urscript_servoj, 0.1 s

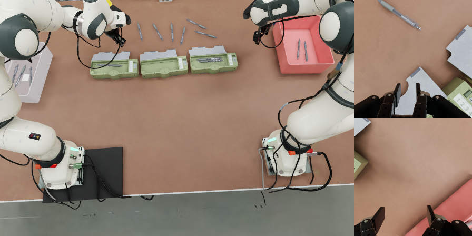R joints 10 14 -3 -125 -11 135 -30, 538 -482 130, -3 -15 -99, 71 -70 9, 73. L joints -16 26 -9 -118 7 153 14, 580 264 89, 14 -8 -99, -69 -73 -4, 30. Camera -247 -3 1105, 35 -2 -94, -5 -100 0
servoj([0.1725, 0.2472, -0.0533, -2.1846, -0.1845, 2.3547, -0.5171]) # right
rq_move(46) # right
servoj([-0.2804, 0.4600, -0.1577, -2.0626, 0.1235, 2.6753, 0.2356]) # left
rq_move(169) # left

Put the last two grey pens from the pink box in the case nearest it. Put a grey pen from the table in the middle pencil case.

servoj([0.1326, 0.2607, -0.0791, -2.1616, -0.1317, 2.3609, -0.4889]) # right
rq_move(45) # right
servoj([-0.3380, 0.5442, -0.1113, -1.9366, 0.1213, 2.6417, 0.0884]) # left
rq_move(168) # left
